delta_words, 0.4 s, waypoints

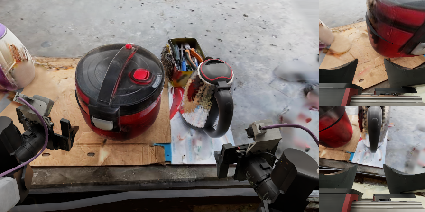R 231 553 257, -19 39 90, 98 0 20, 86. L -241 597 349, 29 30 91, 95 -1 -30, 87. Camera 710, 6 81 58, 100 -7 0

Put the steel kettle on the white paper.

done
